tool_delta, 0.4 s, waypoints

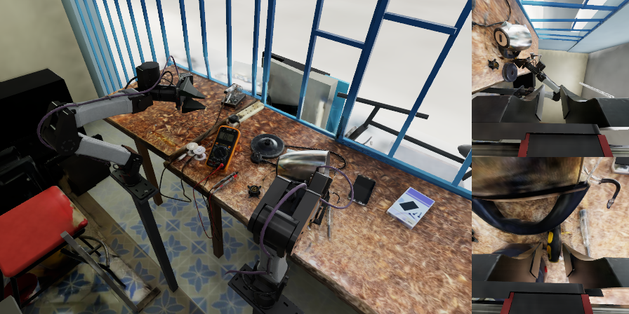R 249 830 571, 28 75 59, 90 2 -44, 45. L -113 531 811, 100 4 -7, 5 -100 5, 34. Camera 853, 0 70 72, 100 0 0

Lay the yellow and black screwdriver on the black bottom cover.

R503506499497501501499 L500500500500500500501
